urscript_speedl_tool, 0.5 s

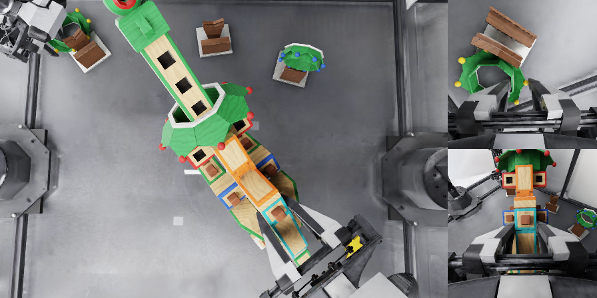R 68 406 -42, -58 35 74, 79 1 62, 31. L -366 679 292, 16 98 -13, -37 -7 -93, 26. Camera 712, 1 100 9, 100 -1 0

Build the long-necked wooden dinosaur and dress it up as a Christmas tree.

speedl(in_tool([0.000, 0.000, 0.000, 0.00, 0.00, 0.00]), a=5) # right
rq_move(255) # right
speedl(in_tool([-0.011, -0.020, -0.119, 0.00, -0.01, 0.01]), a=5) # left
rq_move(255) # left
